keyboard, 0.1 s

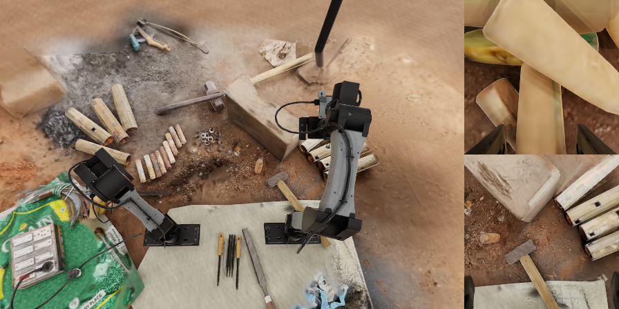R 272 662 430, 1 89 45, 100 0 -2, 98. L -520 1014 332, -38 92 -13, -29 1 96, 49. Camera 1064, 0 89 46, 100 0 0

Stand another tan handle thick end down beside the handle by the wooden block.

L> f1 x4
